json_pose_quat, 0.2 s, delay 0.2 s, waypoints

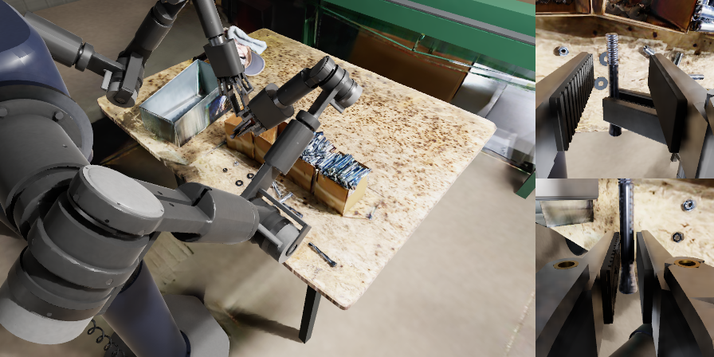R 456 -41 169, -17 64 -75, 20 -72 -66, 10. L 491 -15 201, 9 -34 -94, 24 -91 35, 34. Camera 9 -657 766, 46 52 -72, 75 -67 0
{"right": {"position": [0.456, -0.041, 0.169], "rotation": [0.353, -0.926, -0.125, 0.045], "gripper": 0.010}, "left": {"position": [0.491, -0.015, 0.201], "rotation": [0.175, 0.976, 0.126, 0.022], "gripper": 0.034}}

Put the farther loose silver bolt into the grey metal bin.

{"right": {"position": [0.456, -0.041, 0.168], "rotation": [0.346, -0.929, -0.128, 0.043], "gripper": 0.000}, "left": {"position": [0.492, -0.012, 0.199], "rotation": [0.172, 0.976, 0.131, 0.023], "gripper": 0.037}}
